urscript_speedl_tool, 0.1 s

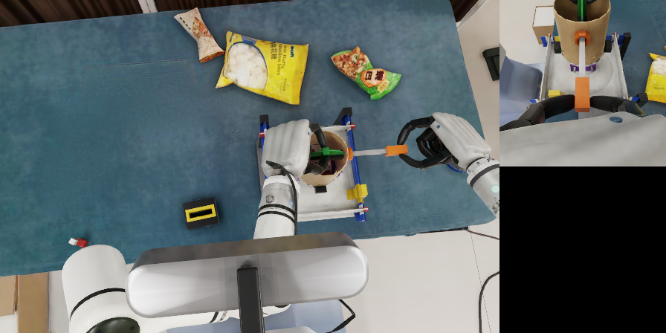R 283 776 211, -76 65 -6, -7 1 100, 15, tips 2 102 114, -13 118 145, -18 69 92, -34 75 80, -50 77 69. L 138 751 200, 77 63 7, -9 0 100, 12, tips -3 101 113, 16 115 143, 21 69 88, 37 74 78, 53 78 69. Camera 1119, 0 97 23, 100 0 0

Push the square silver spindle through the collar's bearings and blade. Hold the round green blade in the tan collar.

speedl(in_tool([0.015, 0.000, 0.026, 0.00, 0.00, 0.00]), a=5) # right
rq_move(255) # right
set_thumb([0.000, 0.000, 0.000]) # right
set_index([0.000, 0.000, 0.000]) # right
set_middle([0.000, 0.000, 0.000]) # right
set_ring([0.000, 0.000, 0.000]) # right
set_little([0.000, 0.000, 0.000]) # right
speedl(in_tool([0.000, 0.000, 0.000, 0.00, 0.00, 0.00]), a=5) # left
rq_move(255) # left
set_thumb([0.000, 0.000, 0.000]) # left
set_index([0.000, 0.000, 0.000]) # left
set_middle([0.000, 0.000, 0.000]) # left
set_ring([0.000, 0.000, 0.000]) # left
set_little([0.000, 0.000, 0.000]) # left
